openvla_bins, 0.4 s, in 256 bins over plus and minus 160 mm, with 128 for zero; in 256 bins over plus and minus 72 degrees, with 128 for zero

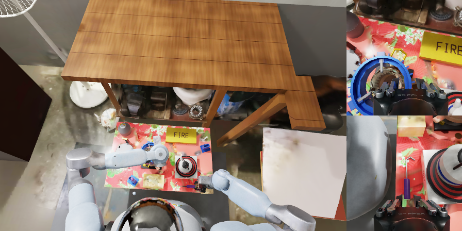R 134 441 1266, -37 40 84, 6 -89 45, 26. L -87 220 1270, -6 12 99, 99 -11 7, 42. Camera 1362, 2 -45 -89

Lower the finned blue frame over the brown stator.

122 134 141 128 128 128 63 128 128 128 128 128 128 103
